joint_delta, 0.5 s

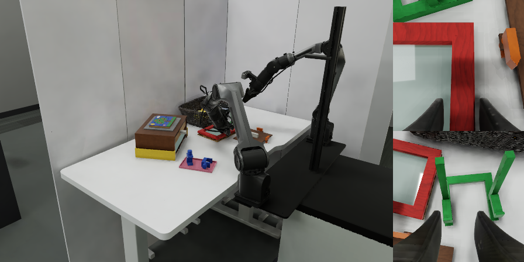R joints 14 82 -49 -5 26 7, 351 -237 163, 56 10 -82, 18 -98 0, 28. L joints -35 137 -102 -40 44 87, 369 -98 26, -3 -59 -80, -100 5 0, 27. Camera -441 1112 636, 59 -71 -38, -77 -64 1

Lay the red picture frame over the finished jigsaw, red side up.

R500500500500500500499 L497440533518520472479
